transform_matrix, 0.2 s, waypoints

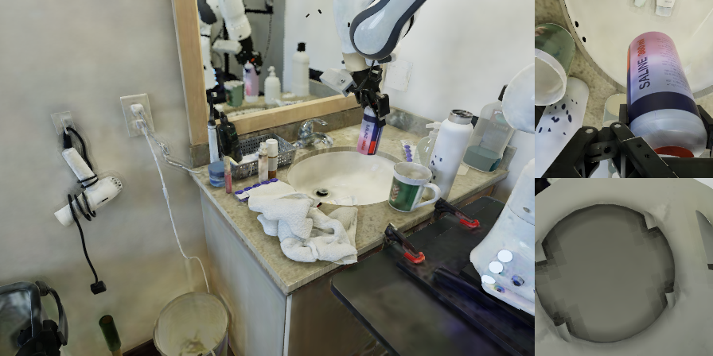R 438 -78 189, -12 -37 -92, 95 -30 0, 60. Camera -100 629 505, 72 -46 -52, -54 -84 1
matrix: 0.277 0.953 -0.119 0.438 0.878 -0.302 -0.372 -0.078 -0.390 -0.002 -0.921 0.189; gripper: 0.060

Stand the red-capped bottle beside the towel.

matrix: 0.266 0.956 -0.124 0.411 0.868 -0.294 -0.401 -0.048 -0.420 -0.001 -0.908 0.202; gripper: 0.021
